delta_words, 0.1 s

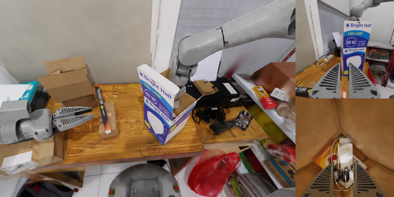R 123 566 390, -3 100 4, 13 -4 99, 63. L -211 382 265, 85 25 47, 49 0 -87, 22. Base. Head -4 48. Camera 679, 3 74 67, 100 -4 0

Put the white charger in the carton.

R right 2 up 11 near 5 tipnear 1 open 1 L open 1 B500500500
